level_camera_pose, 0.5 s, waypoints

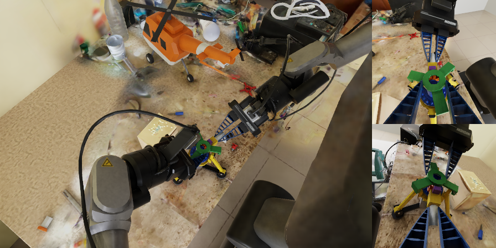R 100 615 295, -76 46 -46, -63 -31 71, 14. L 36 589 243, 70 51 50, 59 -1 -81, 39. Camera 733, 0 88 48, 100 0 0
R525654324424546454437469571014 L509647311570551550559499419039

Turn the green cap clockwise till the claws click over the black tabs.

R525654324424546454437469571000 L508647310566550556565500424000
